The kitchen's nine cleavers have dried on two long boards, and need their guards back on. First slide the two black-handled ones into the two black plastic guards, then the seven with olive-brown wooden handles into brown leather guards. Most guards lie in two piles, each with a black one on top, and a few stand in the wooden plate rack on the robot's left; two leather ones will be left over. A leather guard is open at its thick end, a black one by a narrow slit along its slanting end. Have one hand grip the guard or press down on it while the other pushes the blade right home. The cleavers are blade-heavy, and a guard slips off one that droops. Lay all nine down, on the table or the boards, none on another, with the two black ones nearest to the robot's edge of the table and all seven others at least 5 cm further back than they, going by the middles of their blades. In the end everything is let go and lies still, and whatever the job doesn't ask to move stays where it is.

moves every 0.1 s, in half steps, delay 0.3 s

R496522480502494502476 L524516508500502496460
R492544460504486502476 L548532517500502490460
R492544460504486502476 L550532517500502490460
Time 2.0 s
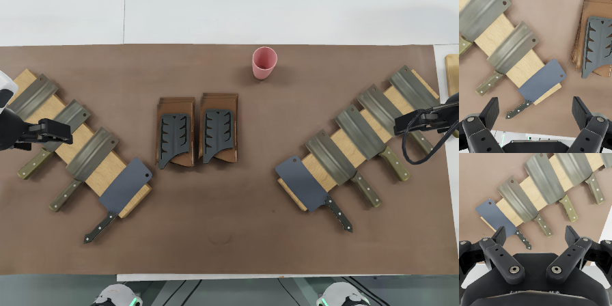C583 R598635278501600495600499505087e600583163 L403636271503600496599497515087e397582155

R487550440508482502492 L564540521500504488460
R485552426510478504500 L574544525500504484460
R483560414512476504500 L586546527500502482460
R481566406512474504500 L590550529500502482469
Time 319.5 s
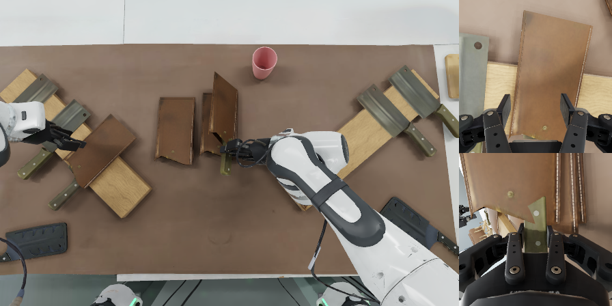C583 R494696274420559507556579475034e585592181 L378690281522597498581480444063e397588173

R491472452510496510490 L435484451508510506500
R491468456514498510490 L433484451510510506500
R494462460520498510490 L427486451510512508500
R496460462524498510490 L419486449512514508500
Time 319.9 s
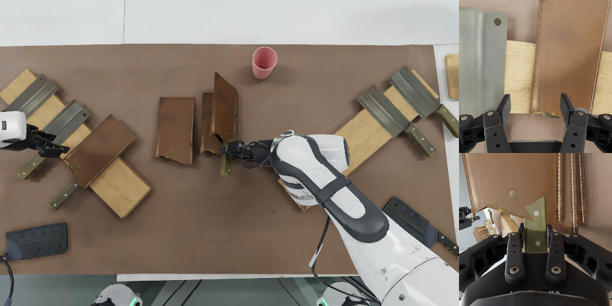C583 R494696274418557508554581478034e585591181 L367690278519598500578485440063e395587170

R498458462528498510490 L413486445512514508500
R500456464530500510490 L411486445512514508500
R500458464526500510490 L429486449510512506500
R502458462526500510490 L439492453510512506500
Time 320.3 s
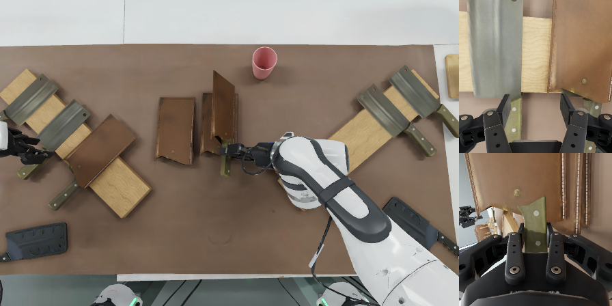C583 R493695274416553514551585488034e585591180 L353690274514599504575492434063e391586167

R502458464526500510490 L449496459508512506500
R502458464524500510490 L458500461508510506500
R502460464522500508490 L472510466506508504500
R500462464520500508490 L486516472504506502500
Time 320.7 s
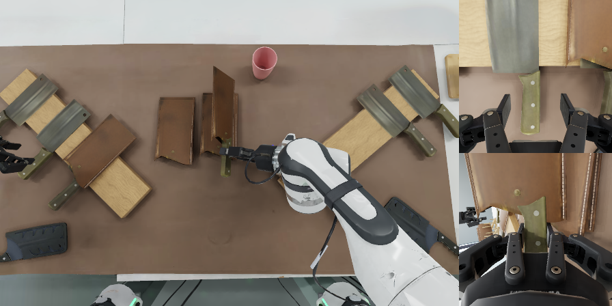C583 R493693274414548520548588498034e586590178 L342690270511599507572497431063e389585165

R498462464518498506490 L496520476
R498464462514498506490 L500520480
R498464462512500506490 L500516484
R498466462508500506490 L500516486
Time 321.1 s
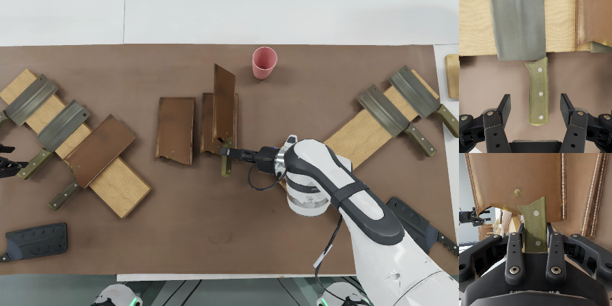C583 R494692274414545523547588505034e586589177 L339692268510599508570498429063e389585165

R498468462506500506490 L502516490
R498468462506500506490 L502518492
R498468464506500506490 L504518492
R498468462506500506490 L504512492
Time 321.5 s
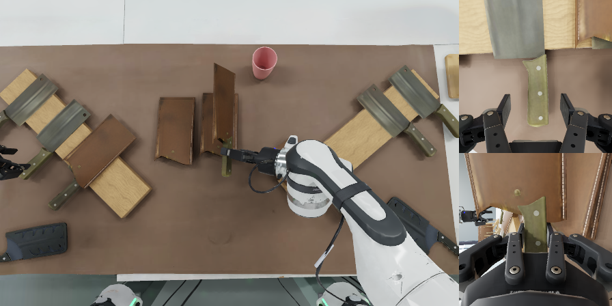C583 R494691274413544524547588507034e586589177 L339694267509599507570498428063e389585166

R498468462504500506490 L506508492
R498468462504500506490 L506502492506500498500
R496468462504500506490 L506500492506500498500
R496468462504500506490 L508500492506500496500
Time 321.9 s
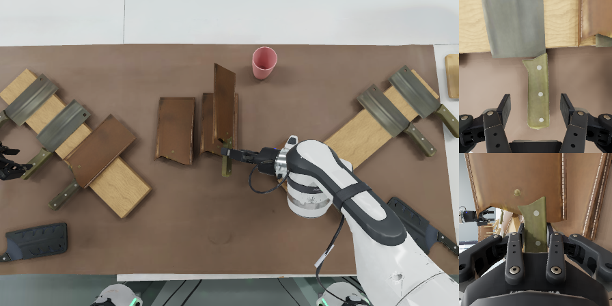C583 R494691274413544525547588507034e586589177 L338696267509599507569499428063e389586167

R496468464504500506490 L508500492504500496500
R496468462504500506490 L508498492504498496500
R496468464504500506490 L508498492504498496500
R496468462504500506490 L508498492504498496500
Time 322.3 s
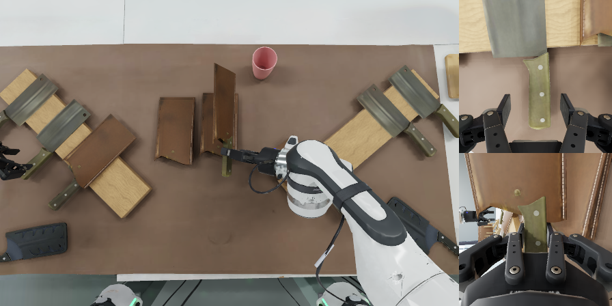C583 R494691274413543525546588507034e586589176 L338697267509599507569499428063e389586167

R496468462504500506490 L508498492504498496500
R496468462504500506490 L508498492504498496500
R496468462504500506490 L508498492504498496500
R496468462504500506490 L508498492504498496500
R500470466504498504490 L508496492
R502474474 L508494494
R504480486 L508492496
R502488494 L508492498
R500492498 L508494498
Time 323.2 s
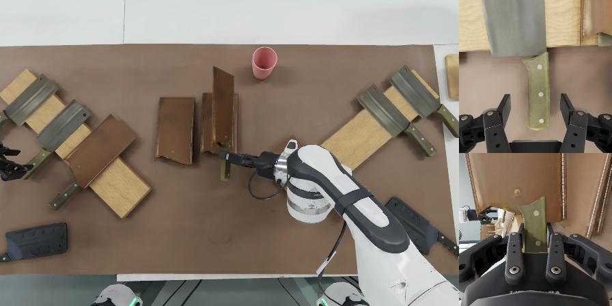C583 R493688270413542525545589509034e587587174 L338697267509599508570499429063e389586167

R500494500 L508494498
R498494500 L506494498
R498494500 L506496500
R498494500 L506496500
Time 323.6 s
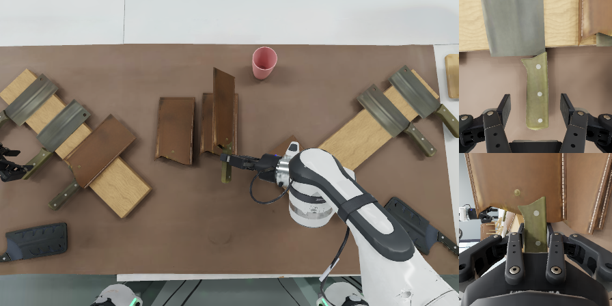C583 R494688270413542525545589509034e587587172 L338697267510599508570499429063e389585166

R498492500 L504496500
R498492500 L504496500
R498494502 L504496500
R498494502 L504496500
R498494502 L504496500
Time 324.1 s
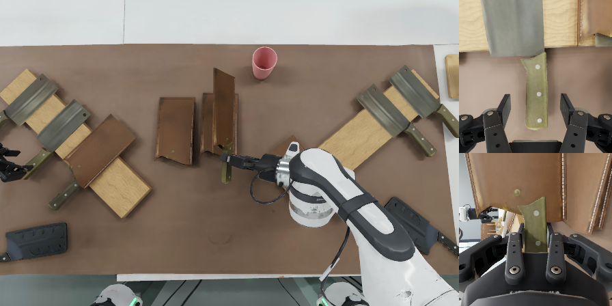C583 R494688270413542525545589509034e587587172 L339697267510599508570499429063e389585165

R498494502 L504496500
R498494502 L504498500
R498494502
R498496502
R498496502
hold
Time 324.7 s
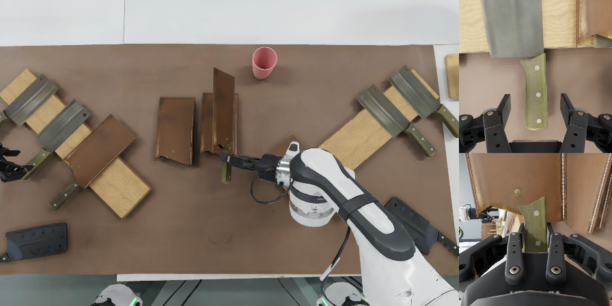C583 R494688270412541525545589509034e587587172 L339696267510599509570499429063e389585165

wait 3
R516496500 L500512500
R534494498500496500490 L502526502
R562490495500492500490 L502534504
R588490489500488498490 L502538504
R594492485498488498490 L498538506
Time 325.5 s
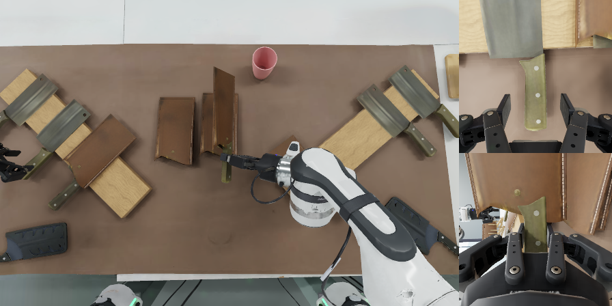C583 R495686270412540525544589510034e589586171 L340697266511599509570499429063e389585165

R598492481496488496490 L496536508
R598494477496486496490 L496534510
R598496477494486496490 L496532512
R576498479492490496490 L496526512
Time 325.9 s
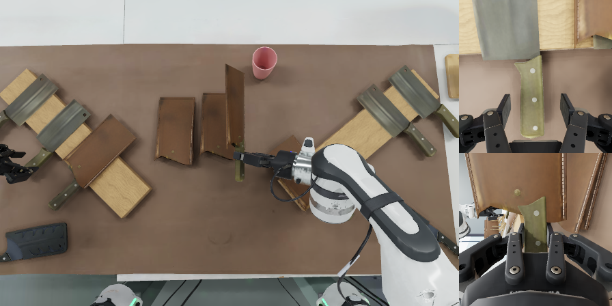C583 R507685271410539521542590514034e592585169 L340701266512599510570499429063e389585166

R578502479492490496490 L496526510
R580504479492488494490 L494528510
R590506479492486494490 L494530510
R576506483492490496490 L494528510
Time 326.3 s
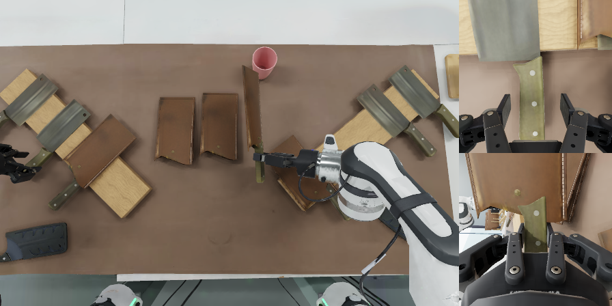C583 R521683269409539516541589517034e596584167 L341703266511599510570499429063e390586168

R580506483492490496490 L494528508
R582508481492488496490 L494528508
R592508479492486494490 L494528508
R576508485494490494490 L494526508
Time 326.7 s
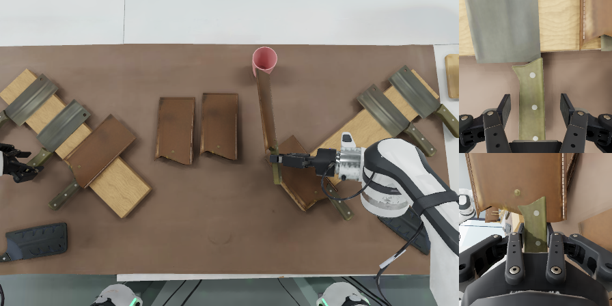C583 R531683268409539511540590519034e598584167 L341705267511599510570499429063e391586169

R580506491494490494490 L494524508
R582508491496488494490 L492524508
R592508491496486496490 L492526508
R576510495496488496490 L492524508
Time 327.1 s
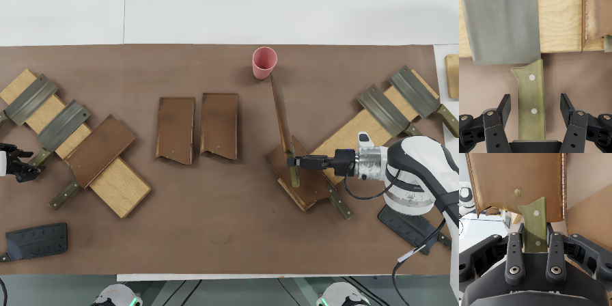C583 R545683266408540505540590519034e601584167 L341707267511599510570499429063e391587170

R580516497496488496490 L492522506
R584524497494484494490 L492518506
R594528497494482494490 L490516506
R578530503494486496490 L490516506
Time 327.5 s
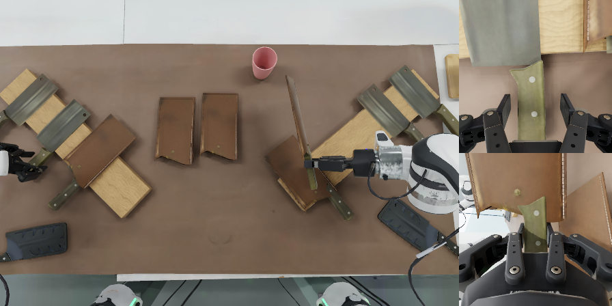C583 R556681264408539501539590522034e604584167 L342708267511599510570499428063e391587171

R582534505494486496490 L492516506
R588538503494484496490 L492516506
R598538499492482494490 L492516506
R582536503492486494490 L492516506
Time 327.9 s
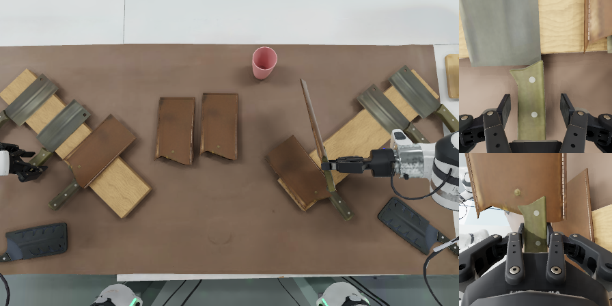C583 R567680263408539497538589524034e606585169 L342708267511599510570499428063e392587171

R586538503492486494490 L492516506
R590538501492484494490 L492514506
R598538497492482494490 L492510506
R584536499492486496490 L494502506
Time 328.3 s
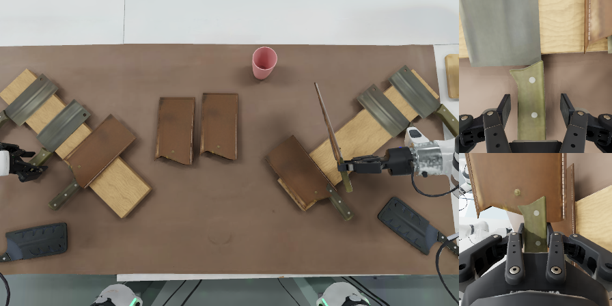C583 R578681262409540493537589526034e610587174 L341709267511599510570499429063e392587172

R588538499492486496490 L494498508
R592540497492484494490 L496494506
R602540495492482494490 L498492506
R586540497492484494490 L498492504
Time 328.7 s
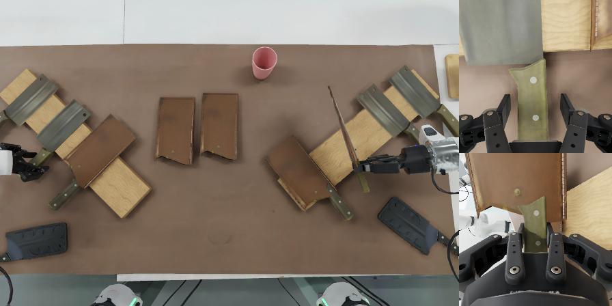C583 R591682261409540487535589528034e613590179 L341711267510599509570499429063e392588174

R590540497490484494490 L498492504
R594542495490482494490 L498494504
R604542493490482494490 L500494504
R584540497490484494490 L500494504
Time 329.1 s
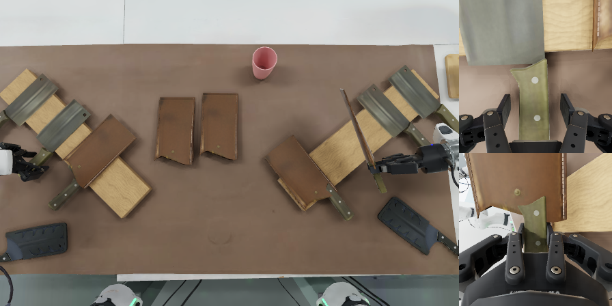C583 R602683261410540483534589530034e617593183 L341711267510599509570499429063e392588174

R586548495488484490490 L500494502
R588554493488480488490 L500496502
R570572493484476478490 L500496502
R552588497482472468490 L500496502
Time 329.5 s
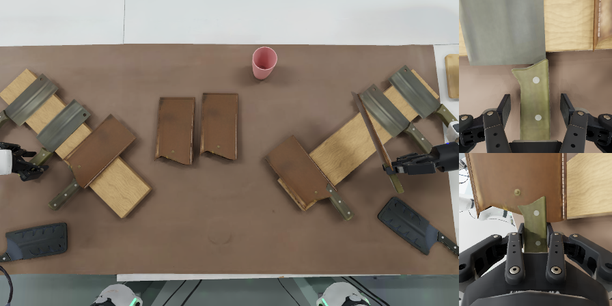C583 R613684260411540479533589532034e621597188 L340711268510599509570499429063e392588174

R528592500486476460490 L500496502
R508588502491478452490 L500496502
R498574502501486448490 L500496502
R496558496509492444490
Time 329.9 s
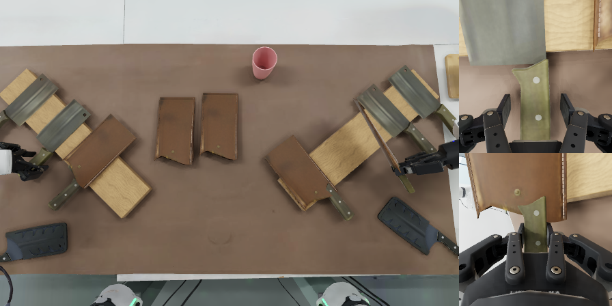C583 R621692260419550468540586533034e621600193 L340710268510599509570500429063e392588174

R494542486517498444490
R494528476523502446490
R494520470525504448490
R494520468527504450490
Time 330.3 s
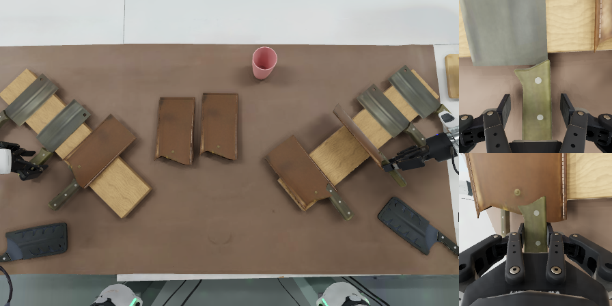C583 R619700264434568468554573541034e616598191 L340710268510599509570500429063e392588174

R496524468525504452490
R498526472525502454490
R498528478525502456490
R498526482525502456490
